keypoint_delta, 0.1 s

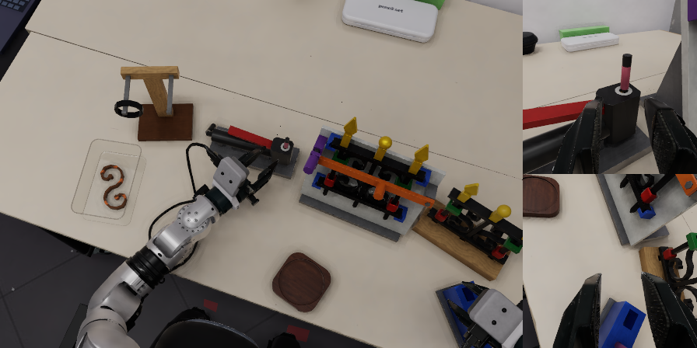R 298 753 91, -45 63 63, 64 -27 72, 30. L 11 833 348, 72 3 69, 69 0 -72, 31. Camera 922, 0 93 36, 100 0 0

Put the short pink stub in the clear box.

R523515446514499516528522490 L503496501498498501505498495
